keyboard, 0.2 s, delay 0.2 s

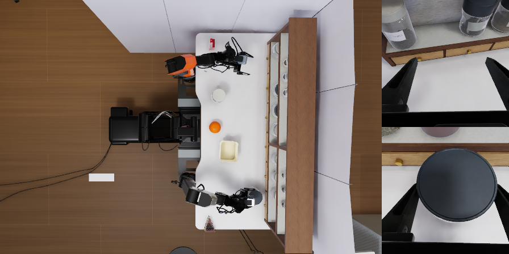R 378 1907 -460, 85 52 -1, -1 -1 -100, 86. L 335 1800 289, 92 36 -17, -19 0 -98, 92. Camera 2001, 1 100 -3, 100 -1 0

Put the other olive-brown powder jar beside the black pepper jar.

R> r4 w4 x15
